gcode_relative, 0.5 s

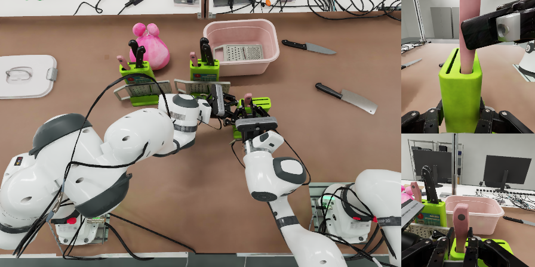R 337 -136 245, 96 3 -27, 5 -100 7, 23. L 353 -140 136, 8 -94 -34, -100 -8 -1, 49. Camera -45 29 1035, 32 1 -95, -1 -100 -1

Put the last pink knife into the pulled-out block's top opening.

T1 G91 G1 X0.5 Y0.3 Z-14.5 A0.0 B-0.1 C0.0 S0.1
T2 G91 G1 X-0.4 Y0.1 Z-0.6 A0.0 B0.0 C0.0 S9.0
